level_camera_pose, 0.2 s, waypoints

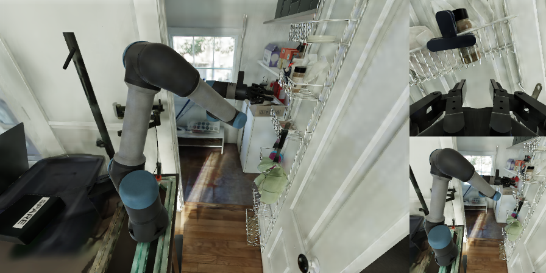R 300 241 729, 98 4 -20, -20 31 -93, 35. Camera 650, 1 54 84, 100 -2 0
R575560432598504480480531407035

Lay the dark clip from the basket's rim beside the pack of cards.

R575555434598499480481528406036
